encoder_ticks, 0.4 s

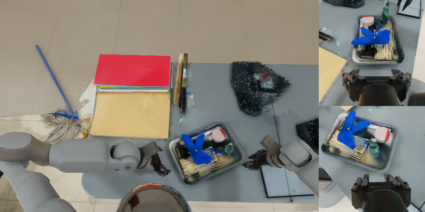R joints -57 -7 -9 114 55 -36 -29, 329 -376 104, 20 27 -94, 71 -70 -5, 43. L joints -2 -43 72 -124 -84 41 -23, 326 -32 97, 21 -50 -84, -92 -40 1, 97. Camera -9 -12 1253, 46 2 -89, 3 -100 0
1403,1964,1943,3342,2674,1638,1714,43,2025,1556,2873,638,1092,2519,1785,97

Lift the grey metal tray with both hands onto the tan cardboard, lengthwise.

1593,2288,2042,2952,2137,1978,1085,85,1977,1535,2931,622,1057,2491,1741,102
